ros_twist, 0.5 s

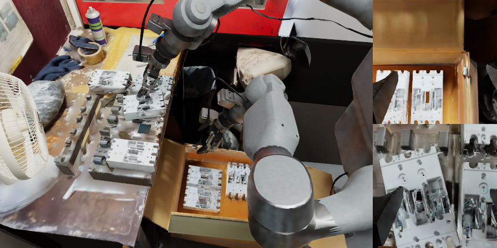R 677 -122 377, 50 2 -86, 5 -100 0, 87. L 479 -26 237, 52 4 -85, 7 -100 -1, 87. Camera 457 451 990, 8 -58 -81, -99 -13 0

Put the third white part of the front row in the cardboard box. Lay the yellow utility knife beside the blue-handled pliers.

right_twist: {linear: {x: 0.014, y: -0.130, z: -0.008}, angular: {x: -0.01, y: -0.01, z: 0.02}}
right_gripper: {position: 0.088}
left_twist: {linear: {x: 0.030, y: -0.023, z: 0.092}, angular: {x: -0.01, y: 0.00, z: 0.04}}
left_gripper: {position: 0.088}
